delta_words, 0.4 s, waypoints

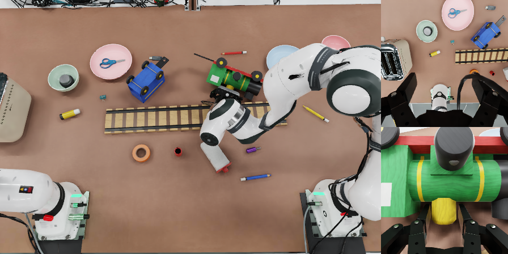R 164 1006 567, 31 47 83, 92 6 -38, 45. L -472 494 603, 0 100 0, 100 0 0, 87. Camera 1035, -1 93 36, 100 1 0

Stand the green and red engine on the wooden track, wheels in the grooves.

R down 5 away 1 tipnear 1 open 1
